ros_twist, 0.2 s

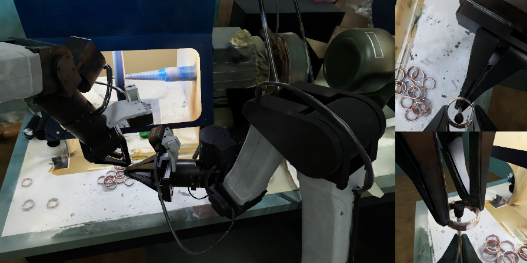R 295 41 108, 21 97 -10, 97 -23 -11, 2. L 301 53 148, 7 -45 -89, -94 -33 9, 22. Camera -78 -2 564, 72 -17 -68, -16 -98 7

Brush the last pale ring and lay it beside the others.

right_twist: {linear: {x: 0.031, y: -0.043, z: -0.004}, angular: {x: 0.00, y: 0.00, z: -0.09}}
right_gripper: {position: 0.000}
left_twist: {linear: {x: 0.002, y: 0.001, z: -0.003}, angular: {x: 0.00, y: 0.00, z: 0.00}}
left_gripper: {position: 0.000}
